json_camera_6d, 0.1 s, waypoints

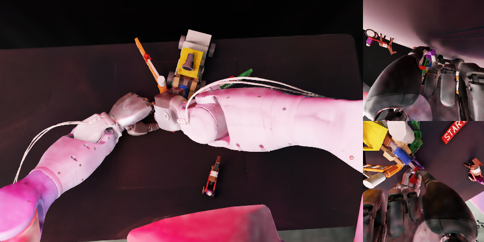R -15 -28 849, 11 -24 96, 97 25 -4, 16, tips -49 -76 197, -45 -100 197, -28 -75 101, -8 -76 93, 11 -84 84. L -52 -13 951, 67 11 73, 25 -96 -8, 13, tips -44 84 192, -44 105 191, -28 79 97, -7 80 91, 12 87 82. Camera 946, 0 -20 -98
{"right": {"position": [-0.015, -0.028, 0.849], "rotation": [0.236, -0.936, -0.260, 0.966, 0.255, -0.041], "gripper": 0.016, "thumb": [-0.049, -0.076, 0.197], "index": [-0.045, -0.100, 0.197], "middle": [-0.028, -0.075, 0.101], "ring": [-0.008, -0.076, 0.093], "little": [0.011, -0.084, 0.084]}, "left": {"position": [-0.052, -0.013, 0.951], "rotation": [-0.694, -0.242, 0.678, 0.254, -0.964, -0.084], "gripper": 0.013, "thumb": [-0.044, 0.084, 0.192], "index": [-0.044, 0.105, 0.191], "middle": [-0.028, 0.079, 0.097], "ring": [-0.007, 0.080, 0.091], "little": [0.012, 0.087, 0.082]}}

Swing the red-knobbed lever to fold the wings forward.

{"right": {"position": [-0.017, -0.019, 0.847], "rotation": [0.235, -0.936, -0.261, 0.966, 0.254, -0.040], "gripper": 0.016, "thumb": [-0.049, -0.076, 0.197], "index": [-0.045, -0.100, 0.197], "middle": [-0.028, -0.075, 0.101], "ring": [-0.008, -0.076, 0.093], "little": [0.011, -0.084, 0.084]}, "left": {"position": [-0.052, -0.013, 0.951], "rotation": [-0.693, -0.240, 0.680, 0.257, -0.963, -0.078], "gripper": 0.000, "thumb": [-0.044, 0.084, 0.192], "index": [-0.044, 0.105, 0.191], "middle": [-0.028, 0.079, 0.096], "ring": [-0.007, 0.080, 0.091], "little": [0.012, 0.087, 0.082]}}
